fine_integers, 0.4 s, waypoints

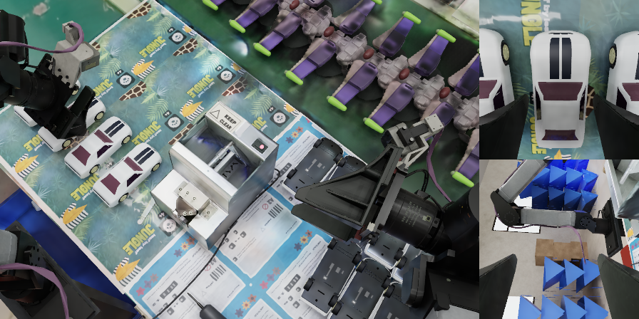R 330 51 241, -25 97 -2, 12 1 -99, 87. L 232 498 29, 47 -1 -88, 0 -100 1, 68. Camera 150 -3 758, 29 27 -92, 68 -74 0
33019,5054,24098,-15628,-2927,1089,8666,23234,49799,2933,30345,54,7559,6779

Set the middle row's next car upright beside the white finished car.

33014,5061,24099,-15627,-2930,1089,8658,24245,50609,10253,30365,67,7589,6832
